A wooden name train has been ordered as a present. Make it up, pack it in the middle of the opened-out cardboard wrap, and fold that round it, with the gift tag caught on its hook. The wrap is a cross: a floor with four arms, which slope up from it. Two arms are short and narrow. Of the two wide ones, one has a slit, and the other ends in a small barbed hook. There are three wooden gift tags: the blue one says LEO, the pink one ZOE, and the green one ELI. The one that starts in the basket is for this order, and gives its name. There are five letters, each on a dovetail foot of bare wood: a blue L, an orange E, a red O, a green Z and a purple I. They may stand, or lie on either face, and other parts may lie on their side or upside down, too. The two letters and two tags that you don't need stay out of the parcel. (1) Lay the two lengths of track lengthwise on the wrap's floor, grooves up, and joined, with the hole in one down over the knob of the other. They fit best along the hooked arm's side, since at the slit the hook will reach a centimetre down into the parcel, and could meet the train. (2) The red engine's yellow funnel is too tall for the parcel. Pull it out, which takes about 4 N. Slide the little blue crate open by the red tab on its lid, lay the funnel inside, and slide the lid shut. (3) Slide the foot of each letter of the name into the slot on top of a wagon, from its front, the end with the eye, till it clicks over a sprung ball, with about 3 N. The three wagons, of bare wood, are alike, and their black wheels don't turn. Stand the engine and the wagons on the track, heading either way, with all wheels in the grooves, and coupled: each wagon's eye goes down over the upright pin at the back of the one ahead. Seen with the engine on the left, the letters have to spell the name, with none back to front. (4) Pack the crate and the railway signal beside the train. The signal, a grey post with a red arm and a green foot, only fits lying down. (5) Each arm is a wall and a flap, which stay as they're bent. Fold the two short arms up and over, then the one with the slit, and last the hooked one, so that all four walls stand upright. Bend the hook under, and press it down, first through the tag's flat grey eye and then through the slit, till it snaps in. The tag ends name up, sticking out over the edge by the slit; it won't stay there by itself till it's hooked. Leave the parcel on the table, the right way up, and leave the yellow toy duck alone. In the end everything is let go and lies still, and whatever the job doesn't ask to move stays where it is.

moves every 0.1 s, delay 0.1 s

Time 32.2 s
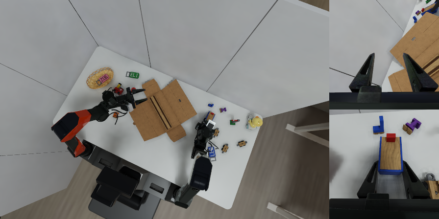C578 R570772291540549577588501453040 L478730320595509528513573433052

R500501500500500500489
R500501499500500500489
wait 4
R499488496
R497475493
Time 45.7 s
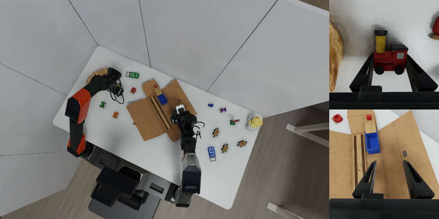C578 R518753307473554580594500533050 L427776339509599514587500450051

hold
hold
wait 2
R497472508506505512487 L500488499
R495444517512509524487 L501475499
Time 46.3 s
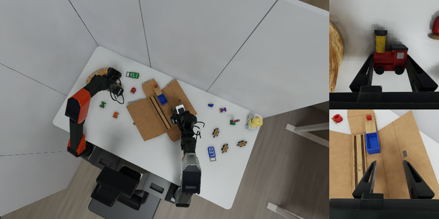C578 R518752307472553580595503531047 L427775339508599514587500450051

R494433518514507524493 L519463499506495494490
R493439513513505520500 L536458498512490488490
R494458508509503514500 L553461492515487481490
R493473504505501509500 L562467490515484476490
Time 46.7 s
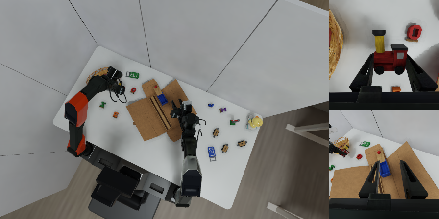C578 R517731313469531590593530522037 L437762338518595524592493460051

R494487501502499504500 L563473486511485475490
R495495500 L564473486508487474490
R496498500 L563473487505488472490
R497499500 L563473488503489471490
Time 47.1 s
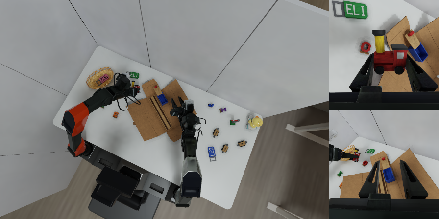C578 R516726314468527591591535522037 L463750334543579544590462480051

R497499499 L563472487499491470490
R497500499 L565472487496492469490
R498500500 L566475488493494469490
L567478487491495469490
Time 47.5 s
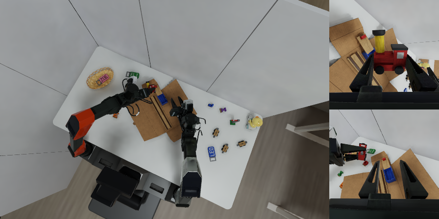C578 R515726314467527591591535523037 L488736330566555550566425495051

L561482488490498473490
L555486489489500476490
L539492493492500483490
L526497494495500490490
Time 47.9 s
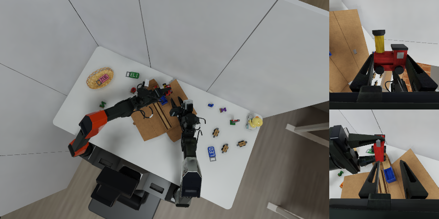C578 R515726314467527590591535523037 L510729325581535547534407511051

L513499497497500495490
L505499499
L501498501
hold
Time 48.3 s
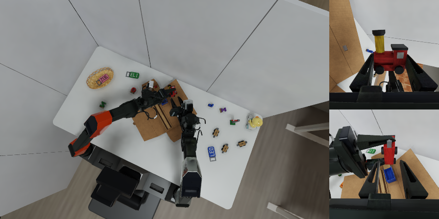C578 R515726314467527590591535523037 L515730324583532545529405514051

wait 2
R497506509498500497500
R493512518495501494500
R491513521495501496500
R491516521496499499500
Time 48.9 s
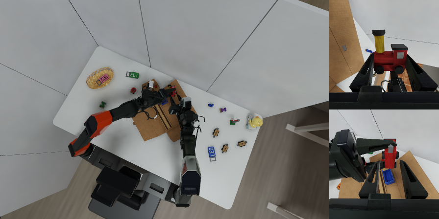C578 R514726318468530590592531522037 L515729324583532545528405514051

R495513516
R497512512
R498508506
R500505503
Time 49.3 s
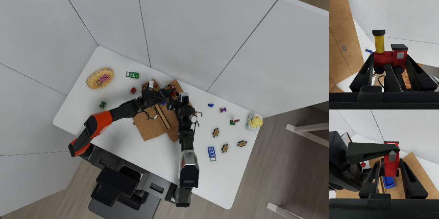C578 R511729323468532589592531523037 L515729324583531545528405514051

R501503501
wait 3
R502501500
R504500500
R503500500500501500472
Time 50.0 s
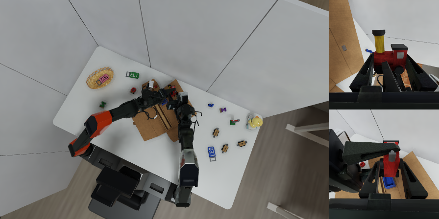C578 R511730323468532589592531522037 L515729324583531545528405514051

R503499501501501500472
R503499501500501500481
R502499500500501500481
R502499500501501500481
